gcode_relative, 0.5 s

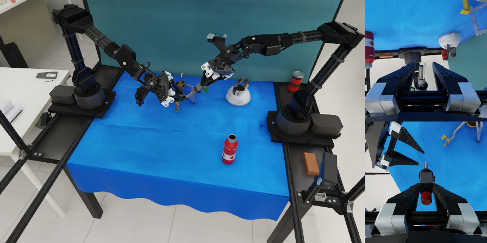R -51 -80 250, -1 63 -78, 72 -54 -44, 24. L -58 18 177, 29 -67 -68, 95 28 14, 31. Camera -819 -128 792, 70 13 -70, 17 -99 -1

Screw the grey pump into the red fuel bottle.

T1 G91 G1 X-45.5 Y-35.6 Z29.4 A-12.8 B-1.6 C4.3 S0.0
T2 G91 G1 X-10.2 Y-12.0 Z-4.8 A-3.3 B14.2 C4.7 S31.7
